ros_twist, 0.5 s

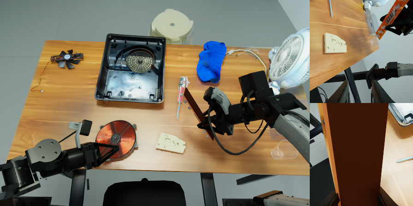R 256 -203 180, 5 74 -67, 89 -33 -30, 37. L 164 73 177, 35 -89 -31, -26 -41 88, 25. Camera -1 -29 818, 45 -3 -89, 1 -100 4

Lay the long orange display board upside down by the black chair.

right_twist: {linear: {x: 0.013, y: -0.127, z: -0.040}, angular: {x: -0.66, y: 0.08, z: -0.18}}
right_gripper: {position: 0.000}
left_twist: {linear: {x: -0.032, y: 0.047, z: -0.044}, angular: {x: 0.05, y: 0.37, z: 0.39}}
left_gripper: {position: 0.026}
